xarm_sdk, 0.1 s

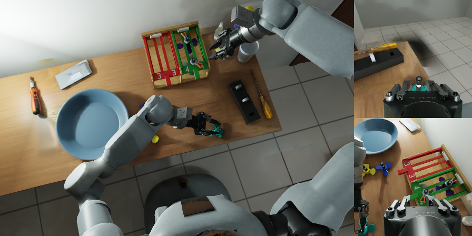R 563 -166 267, 15 48 -86, 95 -30 0, 36. L 324 -173 64, -25 -78 -58, -95 31 0, 35. Camera 160 34 1109, 22 -4 -97, -19 -98 0
right.set_servo_cartesian([563.1, -166.0, 267.0, -180.0, -30.2, 72.6])
right.set_gripper_position(298)
left.set_servo_cartesian([323.7, -172.6, 64.3, -179.9, -54.6, -107.9])
left.set_gripper_position(294)

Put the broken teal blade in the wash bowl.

right.set_gripper_position(301)
left.set_servo_cartesian([320.8, -174.2, 61.0, -180.1, -54.6, -107.9])
left.set_gripper_position(0)
